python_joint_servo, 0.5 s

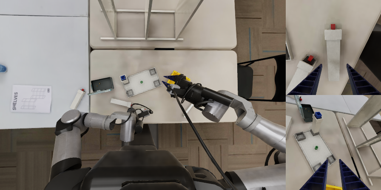R joints -82 -95 94 -126 -94 9 -131, 400 -143 259, 45 67 -60, 88 -23 40, 27. L joints -45 31 -70 -128 40 98 65, 172 28 66, 4 -12 -99, -95 -32 1, 59. Camera 299 0 849, 2 -4 -100, 0 -100 4
right.servo_j([-1.437, -1.653, 1.648, -2.206, -1.643, 0.155, -2.288])
right.gripper.move(0.027)
left.servo_j([-0.788, 0.542, -1.223, -2.228, 0.705, 1.707, 1.140])
left.gripper.move(0.059)

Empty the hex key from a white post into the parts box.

right.gripper.move(0.028)
left.servo_j([-0.782, 0.532, -1.299, -2.107, 0.652, 1.578, 1.164])
left.gripper.move(0.060)
